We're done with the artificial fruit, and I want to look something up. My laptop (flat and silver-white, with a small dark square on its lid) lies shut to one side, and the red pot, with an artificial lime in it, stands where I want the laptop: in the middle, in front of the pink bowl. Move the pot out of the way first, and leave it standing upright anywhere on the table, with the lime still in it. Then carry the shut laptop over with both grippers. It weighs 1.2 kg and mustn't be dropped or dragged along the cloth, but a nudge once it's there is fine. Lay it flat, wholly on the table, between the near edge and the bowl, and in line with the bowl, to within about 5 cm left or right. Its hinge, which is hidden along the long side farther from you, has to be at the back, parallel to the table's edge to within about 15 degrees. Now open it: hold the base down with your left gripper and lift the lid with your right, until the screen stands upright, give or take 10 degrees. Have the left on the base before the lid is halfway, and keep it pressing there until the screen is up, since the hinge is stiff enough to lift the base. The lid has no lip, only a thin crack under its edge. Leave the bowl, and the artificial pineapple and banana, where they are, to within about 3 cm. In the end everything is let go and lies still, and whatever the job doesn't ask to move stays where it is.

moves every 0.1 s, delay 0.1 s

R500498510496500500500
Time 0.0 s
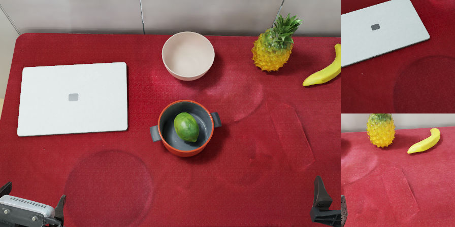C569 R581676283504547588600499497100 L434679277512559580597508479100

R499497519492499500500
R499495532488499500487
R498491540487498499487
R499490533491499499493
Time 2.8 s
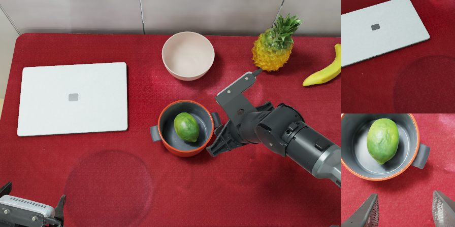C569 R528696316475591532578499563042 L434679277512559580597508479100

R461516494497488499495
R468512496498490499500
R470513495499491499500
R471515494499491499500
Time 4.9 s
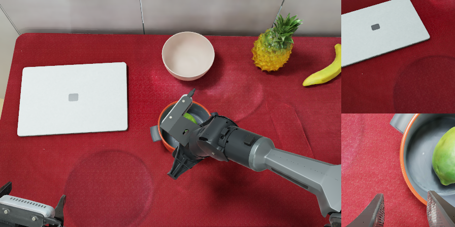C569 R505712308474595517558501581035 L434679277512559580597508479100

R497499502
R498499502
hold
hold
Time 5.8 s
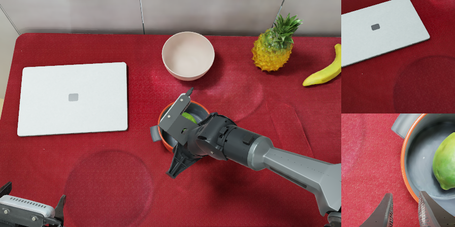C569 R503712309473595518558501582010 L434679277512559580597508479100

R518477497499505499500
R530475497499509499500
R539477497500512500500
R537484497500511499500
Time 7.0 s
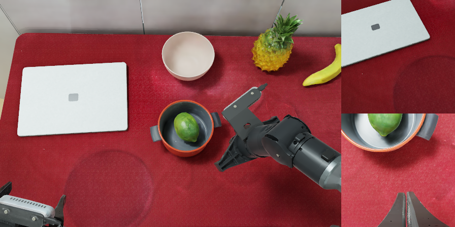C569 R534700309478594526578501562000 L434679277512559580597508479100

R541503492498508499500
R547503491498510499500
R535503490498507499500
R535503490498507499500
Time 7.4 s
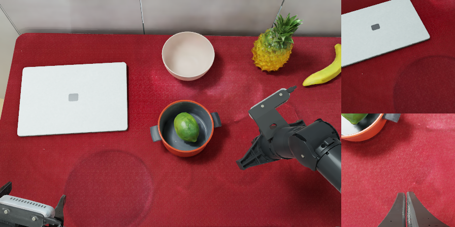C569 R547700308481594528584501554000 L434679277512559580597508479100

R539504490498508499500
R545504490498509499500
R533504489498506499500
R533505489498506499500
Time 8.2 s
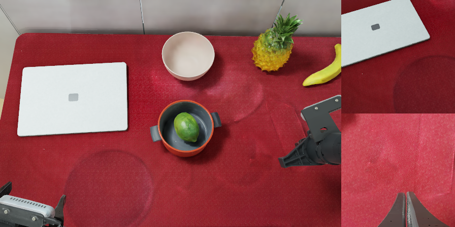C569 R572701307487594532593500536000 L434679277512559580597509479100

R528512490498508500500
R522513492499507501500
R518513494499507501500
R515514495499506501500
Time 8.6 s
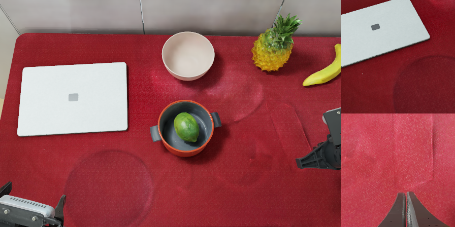C569 R582704306490594532596501527000 L434679277512559580597509479100

R509512495498504501500
R505512495498503501500
R503513495
R502514495
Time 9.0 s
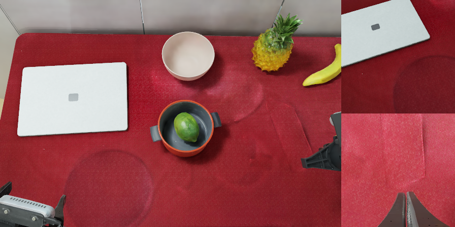C569 R585706306492594533597501522000 L434679277512559580597509479100

R501512495
R500512495498501501500
R499512495
R499511495
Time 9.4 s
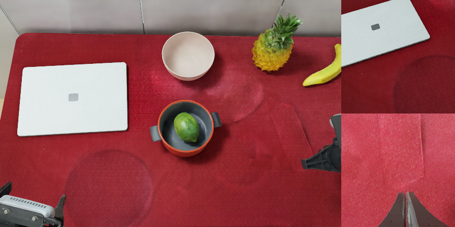C569 R586709306492594533598501522000 L434679277512559580597509479100

R499509495
R499507495
R498507495499501501528
R498507495498501501528
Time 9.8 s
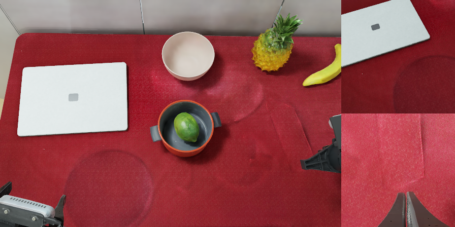C569 R586710306492594533598501521004 L434679277512559580597509479100

R498506495498501501519
R498505495
R498505495
R498505495
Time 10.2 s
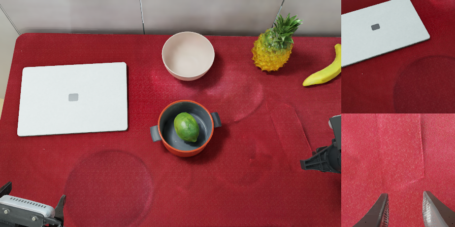C569 R586711306492594533598501521027 L434679277512559580597509479100

R499504496
R499503497
R500501498
hold
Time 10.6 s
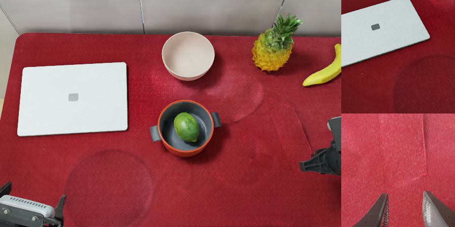C569 R586712305492594532598502521027 L434679277512559580597509479100

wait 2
R500494498
R500488496
R500478493
R501469493
R497462496501499501505
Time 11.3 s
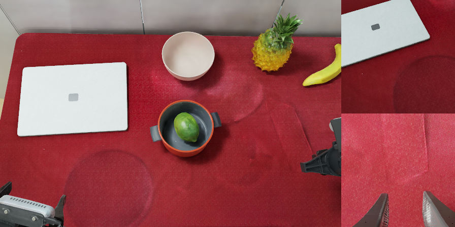C569 R585709303491595531598503520027 L434679277512559580597509479100

R492459499501499502505
R483463508501500504517
R476467515500500506515
R477475516500500505508
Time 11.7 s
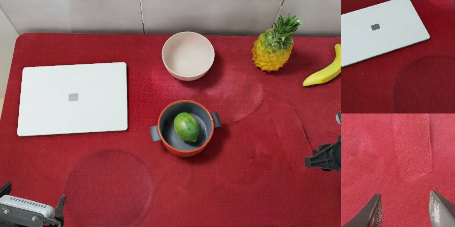C569 R582697304486594532598507520042 L434679277512559580597509479100

R474480518499500506510 L500497508498500500500
R471485521498500507509 L499494515496499500500
R467486523498500508500 L499490522494499499500
R476489517499500505500 L499489518
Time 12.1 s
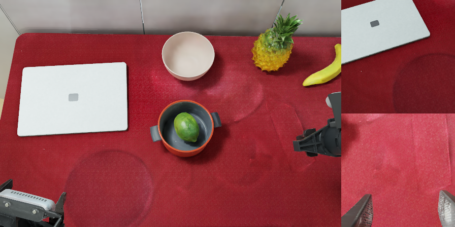C569 R573692310480593530597514520055 L434679279512563577597507479100

R474489517499500506507 L499488523497499499500
R469489520499500507507 L499488528494498500500
R463488523498500508500 L498487534492498500500
R471489518499500506500 L499488528495499500500
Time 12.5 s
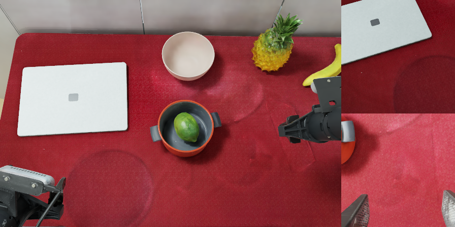C569 R564690316474593528596521520061 L433677286511569571598505480100

R470490518499500506506 L499491530495499499500
R466490520499500507506 L499493535493499498500
R461490522499500508500 L498493541491499498500
R470491518499501506500 L498494532494499499500
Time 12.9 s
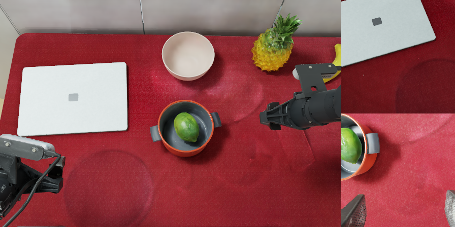C569 R553688321468592524594528520067 L433675296511576564598502480100

R469491518499501506506 L497497533494499498500
R465491519499500507506 L495500536492498497500
R459491520499500508500 L493502542491498497500
R468492516500500506500 L495501533494498498500
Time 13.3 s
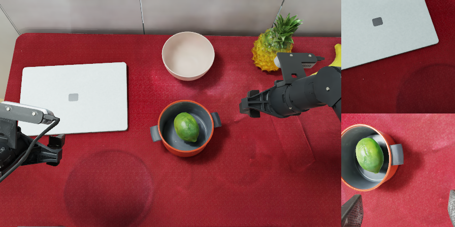C569 R543687326462590521592535518072 L431675307512582556598498482100

R467493515499500506506 L493504532495498497500
R463493516499500506506 L490508535493498496500
R457493518498500507500 L488509540492498495500
R466493514499500506500 L491507532495498496500
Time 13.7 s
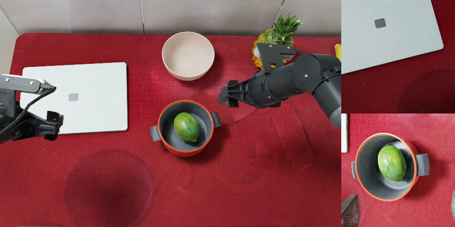C569 R532687331457589518590540517077 L428678318514587547599493485100

R466494513499500506506 L490511529494498496500
R462495513498500507506 L487513531494498495500
R456495515498500507500 L484516535493498494500
R466495511499500506500 L488513526495499495500
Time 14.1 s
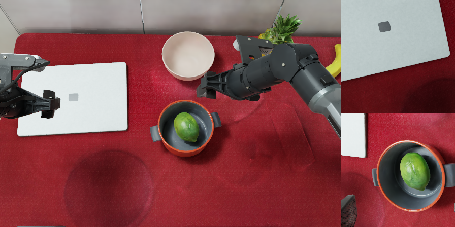C569 R522687334453587515588545515083 L425682326516590541599488488100

R465496510499500506506 L488515524495499495500
R462497511498499507506 L486519525494499494500
R456498513498499507500 L483523528492498493500
R465497509499499506500 L487518520494498494500
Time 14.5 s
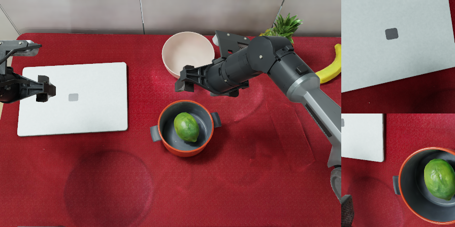C569 R509689338447584510585551513088 L419690337521592534598481492100

R465498508498500506511 L487519518494499494500
R461500509498499507511 L486522519495499493500
R456501510498499508506 L483527522494499492500
R465499507499499506500 L487521516495499494500
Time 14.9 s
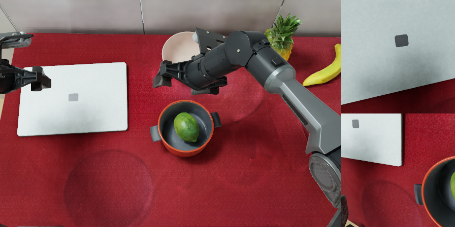C569 R497691340443582507582556511099 L413698344526592529597474496100

R465501507498499506500 L487522515495499494500
R462503508498499507500 L486525515495499493500
R457505508497499508500 L483530517495499492500
R467503505498499506500 L488523511496499493500
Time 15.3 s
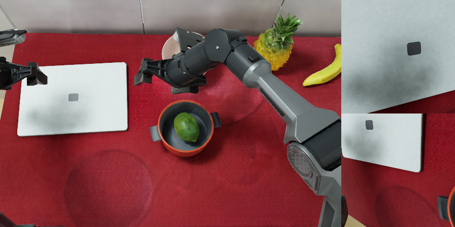C569 R488694342439579503579561509099 L409705349530592525595469499100

R470504505499499506500 L489523510497500493500
R471505507499499506500 L490522510497500493500
R471505507499499506500 L490522510497500494500
R474504506500498506500 L492520508498500494500
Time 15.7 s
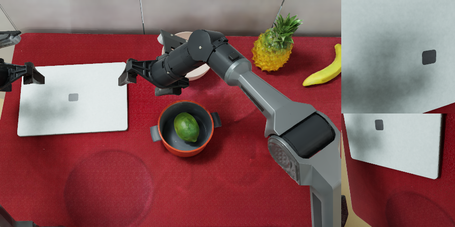C569 R477700344435576499575565506099 L404716353536591521593462503100

R482499503501499504500 L496512505499500496500
R485498503501499504500 L497509504499500496500
R487497504502498504500 L498508504499500496500
R487498504502498504500 L498508503499500496500
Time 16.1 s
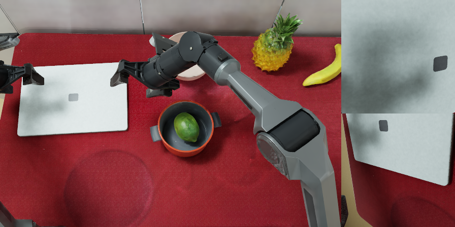C569 R472704345432574497573568504099 L402721355539590519591459504100

R488499503502498503500 L498508502499501497500
R489498503502498503500 L498506502500501497500
R489497503502499503500 L498506503500501497500
R489496502502499503500 L498506503500500497500
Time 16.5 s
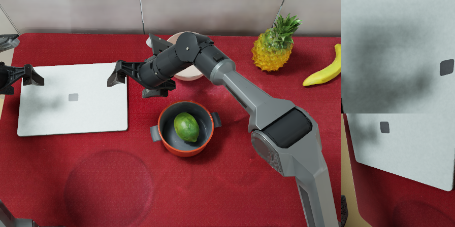C569 R470706346431572496572569504099 L401725355541589518590458505100

R490495502503498503500 L499505502
R491493501503498502500
R493492501503498502500
R494491500503499502500 L500498501
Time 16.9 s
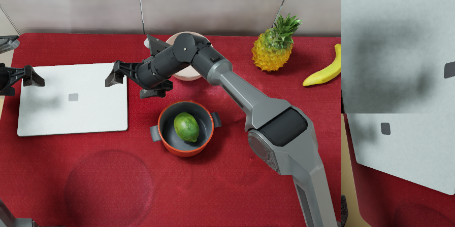C569 R468708346430572495572570504099 L400727356542589518590456505100

R496491500503499502500 L500498501
R496492500502499502500
R496492499502498502500
R497493499
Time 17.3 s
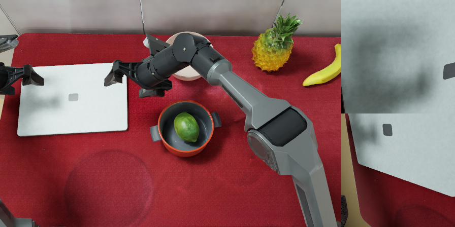C569 R468708347430571496571570504099 L400726356543589519590456505100

R497493499
R498494500
R499496500
R500497500
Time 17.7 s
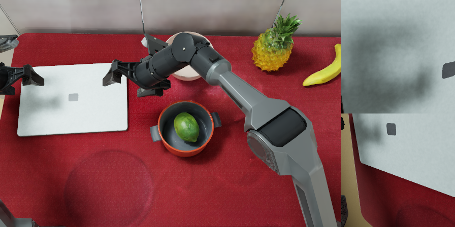C569 R467706346429571496570571506099 L400726356543588518589455505100

hold
hold
R506500494503497497500
R511502489505495495500
R518505481509491491488
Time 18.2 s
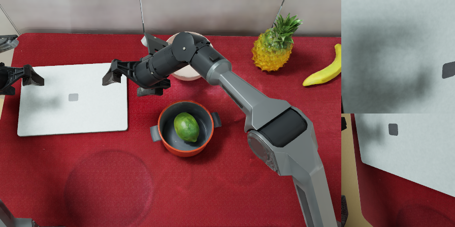C569 R467705346429571496570571508099 L400726356543588518589455505100

R523510476511488488488
R527512475514487487485
R529512474515486487491
R529511475515486487488
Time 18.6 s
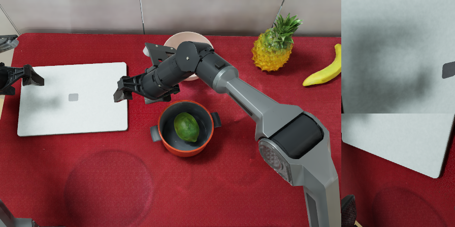C569 R474706337438578495575561525082 L400726356543588518589455505100

R529511475516485486491
R529511475516485486487
R530512475516485486491
R530511475516486486487
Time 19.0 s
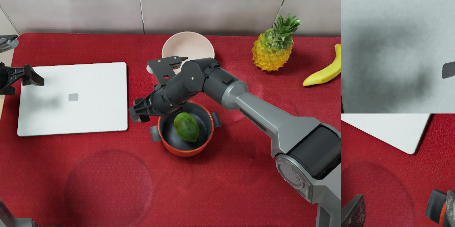C569 R483708328449586498575546547066 L400726356543588518589455505100

R530511475516486486491
R530511475516485487487
R528510478515486487491
R521508486511490491495
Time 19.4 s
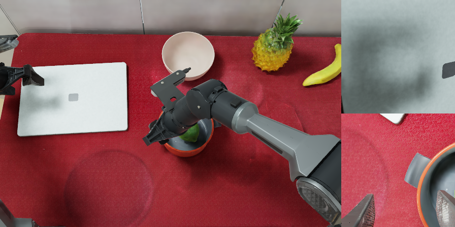C569 R491709319459591504572529563051 L400726356543588518589455505100

R517507489509492492487
R516507490508493493487
R515506489508494493494
R514506491507495494500
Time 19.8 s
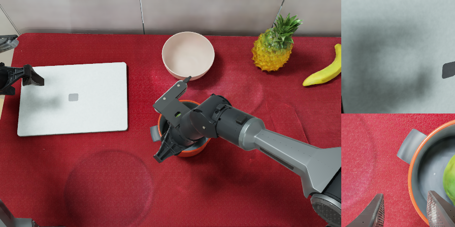C569 R498711313467594510564514575035 L400726356543588518589455505100

R510505496505497496500
R508505497504498497500
R508505497504498497500
R508505495504498497500
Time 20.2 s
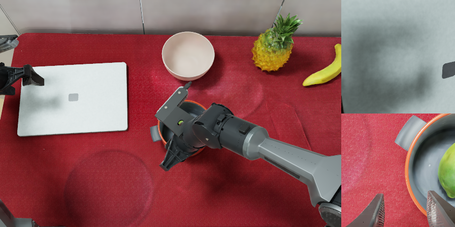C569 R500711311470595513561508579035 L400726356543588518589455505100

R509505495505498497500
R509505495505498497500
R507504498503498497500
R504504500
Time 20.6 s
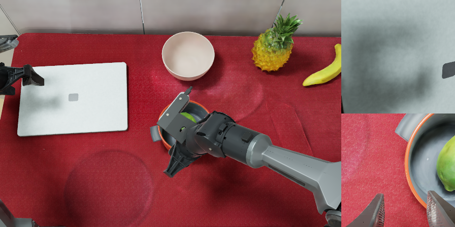C569 R503712309473595516558503581035 L400726356543588518589455505100

R503503501
R503503501
R503503501
R503503501
R503503500
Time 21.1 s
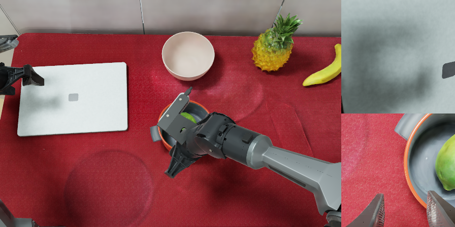C569 R503712309473595516557502582035 L400726356543588518589455505100

R502503500
R501503500
hold
hold
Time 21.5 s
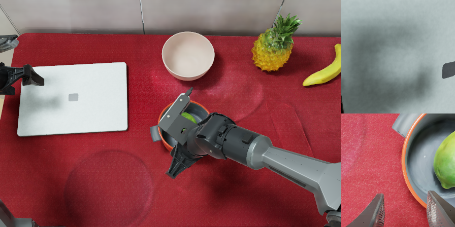C569 R504712309474595517557501582035 L400726356543588518589455505100

R497506502
R494512505
R492520507
R490526509
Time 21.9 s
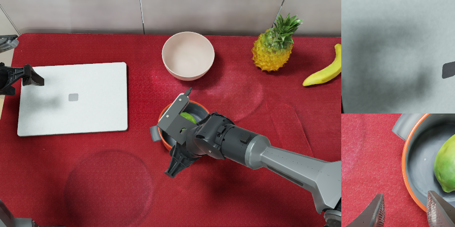C569 R503713309473595517558501582035 L400726356543588518589455505100

R489527509
R490525509
R492519508
R493515508
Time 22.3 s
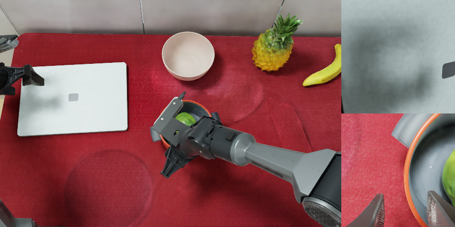C569 R500723311474595516557501582035 L400726356543588518589455505100

R494512507
R495511507
R495509506
R496506506
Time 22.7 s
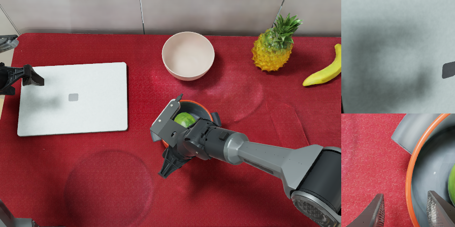C569 R499727312474595516557501582035 L400726356543588518589455505100

R496506506
R496506506
R495506506
R496504506501501501465
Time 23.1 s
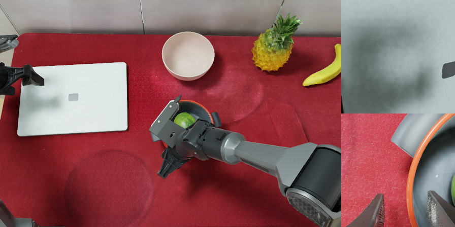C569 R498729312474595516557501582035 L400726356543588518589455505100

R497503506501501501465
R497502505501501501480
R499503503500501500494
R500504502499501500494
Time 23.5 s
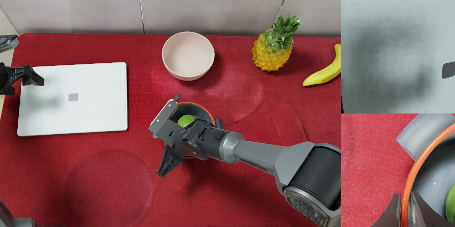C569 R497729313473595518557501582007 L400726356543588518589455505100

R500504502499501500494
R500503502
R499504502
R499503501
R499503501
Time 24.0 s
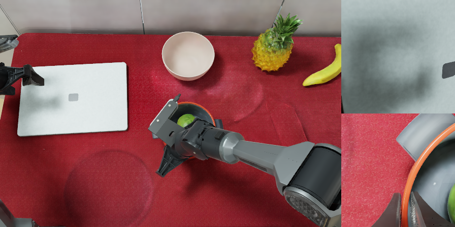C569 R497730313473595518557501582007 L400726356543588518589455505100

R500503501
R500502500
hold
hold
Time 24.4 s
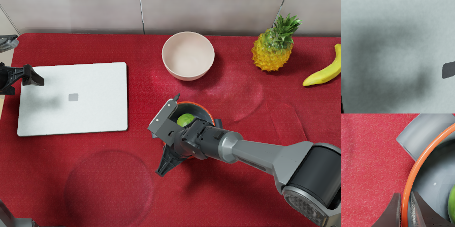C569 R497730313473595518557501582007 L400726356543588518589455505100

hold
R502496500
R503490499
R511483499500503499494
R518476498500505499494
R531473497500508499494
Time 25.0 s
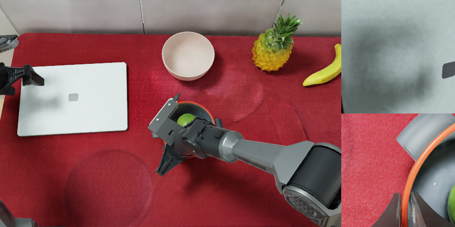C569 R498729313474595517558501581007 L400726356543588518589455505100

R539472496501510500494
R535475497502509500494
R536479498503508500494
R539482498503508500494
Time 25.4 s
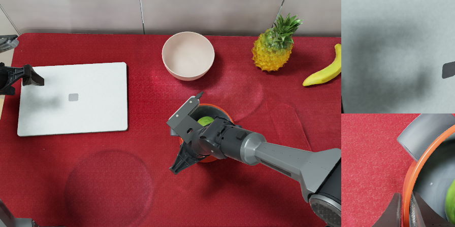C569 R509724312477596518568503573006 L400726356543588518589455505100

R543484498503509500494
R545486498503509501494
R544487499504508501494
R544488499504508501494
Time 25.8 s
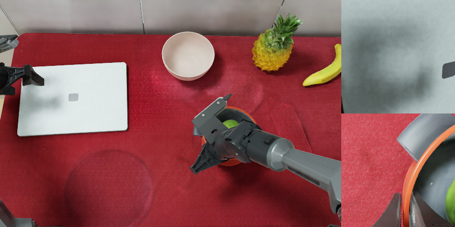C569 R523722311480596520576502565006 L400726356543588518589455505100

R530488500504505501494
R530489500505505501494
R534489500505506501494
R541490499504507501494
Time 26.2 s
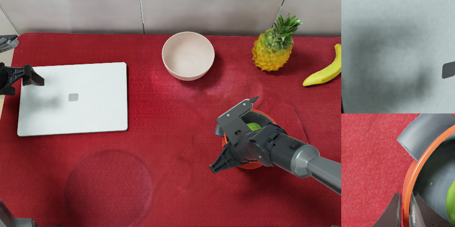C569 R535721310482596522582502557006 L400726356543588518589455505100

R531491499504505501494
R531491499504505501494
R534491499504506501494
R540492499504507501494
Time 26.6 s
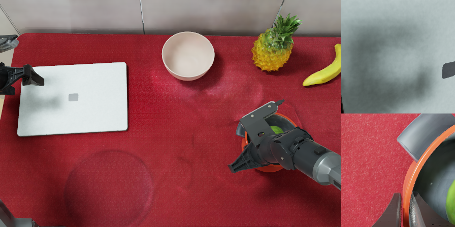C569 R546721310484596524586502550006 L400726356543588518589455505100

R530492499504504501494
R530494498504505500494
R534494498504506500494
R539495498504508500494
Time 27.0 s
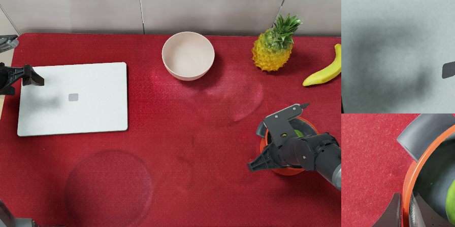C569 R559721309486596526591502541006 L400726356543588518589455505100

R540499498504508500494
R538501498504508499494
R530501499504507499494
R524502501504506499494
